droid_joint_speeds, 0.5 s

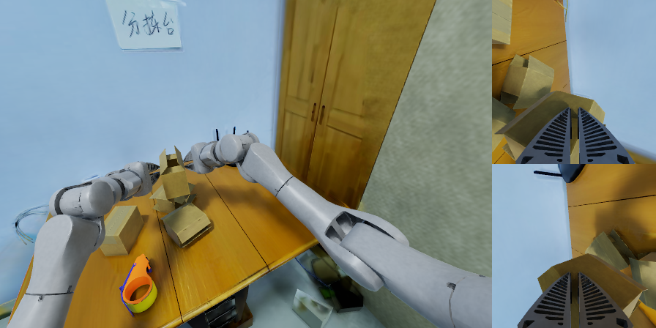R joints -4 1 -45 -76 130 9 -48, 705 253 261, 59 65 -49, -49 -20 -85, 11. L joints 54 22 -12 -124 -120 -10 54, 659 356 258, 92 0 -38, 38 15 91, 12. Base. Camera 48 24 652, 85 0 -52, 0 -100 -1

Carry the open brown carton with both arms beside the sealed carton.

[0.00, 0.00, 0.00, 0.00, 0.00, 0.00, 0.00, 0.90, 0.00, 0.00, 0.00, 0.00, 0.00, 0.00, 0.00, 0.90, 0.015, 0.038, 0.098]
